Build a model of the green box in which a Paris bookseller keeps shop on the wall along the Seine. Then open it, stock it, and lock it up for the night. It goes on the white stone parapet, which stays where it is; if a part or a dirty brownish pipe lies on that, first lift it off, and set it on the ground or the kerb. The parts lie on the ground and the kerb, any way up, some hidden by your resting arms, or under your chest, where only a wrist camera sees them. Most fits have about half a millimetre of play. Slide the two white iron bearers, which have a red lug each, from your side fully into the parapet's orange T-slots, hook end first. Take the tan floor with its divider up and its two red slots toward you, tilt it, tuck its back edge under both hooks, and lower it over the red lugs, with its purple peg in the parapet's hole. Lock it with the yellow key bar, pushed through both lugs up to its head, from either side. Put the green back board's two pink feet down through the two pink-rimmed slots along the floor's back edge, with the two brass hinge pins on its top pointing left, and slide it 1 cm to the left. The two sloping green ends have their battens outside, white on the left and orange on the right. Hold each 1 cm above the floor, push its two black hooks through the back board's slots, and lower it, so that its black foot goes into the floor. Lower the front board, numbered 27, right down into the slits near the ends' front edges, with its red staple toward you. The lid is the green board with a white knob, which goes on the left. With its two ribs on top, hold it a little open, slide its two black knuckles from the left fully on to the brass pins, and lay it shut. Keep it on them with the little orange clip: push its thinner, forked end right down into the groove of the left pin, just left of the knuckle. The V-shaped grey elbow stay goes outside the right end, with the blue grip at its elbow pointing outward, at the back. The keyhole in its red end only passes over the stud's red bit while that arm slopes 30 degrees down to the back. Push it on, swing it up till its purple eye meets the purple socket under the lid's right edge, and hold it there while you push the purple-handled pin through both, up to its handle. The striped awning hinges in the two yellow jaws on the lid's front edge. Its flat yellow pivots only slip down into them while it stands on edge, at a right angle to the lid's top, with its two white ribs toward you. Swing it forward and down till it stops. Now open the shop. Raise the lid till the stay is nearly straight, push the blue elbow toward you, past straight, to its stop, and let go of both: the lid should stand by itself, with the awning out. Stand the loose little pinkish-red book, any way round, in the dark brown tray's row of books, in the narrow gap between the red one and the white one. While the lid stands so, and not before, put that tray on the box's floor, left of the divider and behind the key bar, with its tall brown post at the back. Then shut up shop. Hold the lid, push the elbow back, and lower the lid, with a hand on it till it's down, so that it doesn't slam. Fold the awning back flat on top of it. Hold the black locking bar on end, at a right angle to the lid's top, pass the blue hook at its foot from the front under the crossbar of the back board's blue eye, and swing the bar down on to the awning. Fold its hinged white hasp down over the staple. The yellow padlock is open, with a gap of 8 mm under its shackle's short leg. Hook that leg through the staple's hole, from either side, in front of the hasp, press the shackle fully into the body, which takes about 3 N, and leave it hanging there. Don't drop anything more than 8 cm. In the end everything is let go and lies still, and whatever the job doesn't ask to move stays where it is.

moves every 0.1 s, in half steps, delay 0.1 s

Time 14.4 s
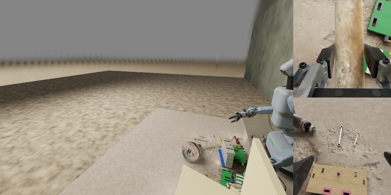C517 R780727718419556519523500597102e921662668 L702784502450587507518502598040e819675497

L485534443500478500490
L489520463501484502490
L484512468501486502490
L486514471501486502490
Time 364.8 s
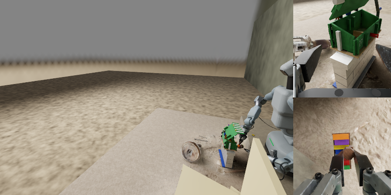C517 R795782663474597496481499598016e871653710 L743726564469515594595507530080e840666490

R476518460500536500490
R478522460498536501490
R483526466500538500490e482542462
R488528470501538502490e480540463
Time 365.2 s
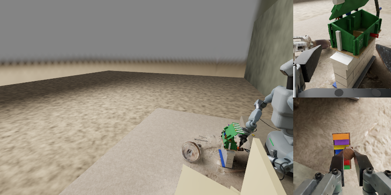C517 R791785656474597502504499600016e868662704 L743726564469515594595507530080e840666490

R492532475501528502490
R500534482499520498490
R497528490500516500490
R496520497502512499490
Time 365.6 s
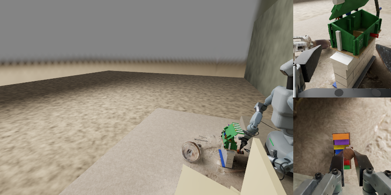C517 R790791650474596506523500597016e865669697 L743726564469515594595507530080e840666490

R499518498
R495516504
R496516506
R497516504
